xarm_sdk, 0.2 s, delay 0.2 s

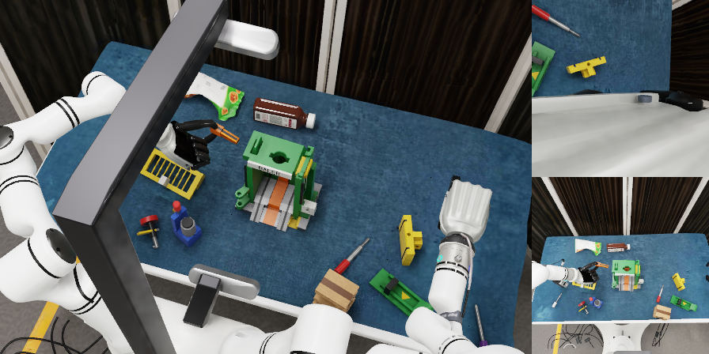R 426 -387 281, 45 30 -84, 88 0 47, 38, tips -14 74 141, -26 128 140, -27 81 80, -45 84 77, -63 89 72. L 487 133 215, 74 -67 -1, -1 0 -100, 16, tips 11 83 138, 24 118 136, 30 85 81, 49 88 78, 67 93 74. Camera -295 -242 1502, 47 16 -87, 31 -95 0
right.set_servo_cartesian([425.8, -386.7, 280.7, 150.7, -15.3, 98.7])
right.set_gripper_position(318)
right.move_thumb(-14.2, 73.7, 140.6)
right.move_index(-26.3, 128.1, 140.3)
right.move_middle(-27.2, 80.6, 80.3)
right.move_ring(-45.2, 84.1, 76.9)
right.move_little(-63.2, 88.6, 71.8)
left.set_servo_cartesian([486.5, 132.6, 214.8, -90.4, -0.5, -132.0])
left.set_gripper_position(133)
left.move_thumb(11.2, 82.8, 137.5)
left.move_index(24.3, 117.6, 136.0)
left.move_middle(30.4, 85.3, 81.1)
left.move_ring(48.8, 88.4, 78.5)
left.move_little(66.5, 93.2, 74.0)

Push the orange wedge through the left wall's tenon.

right.set_servo_cartesian([425.8, -386.7, 280.8, 150.7, -15.3, 98.7])
right.set_gripper_position(372)
left.set_servo_cartesian([487.3, 120.2, 215.8, -90.0, -0.3, -132.2])
left.set_gripper_position(0)
left.move_thumb(11.2, 82.7, 137.6)
left.move_ring(48.8, 88.4, 78.4)
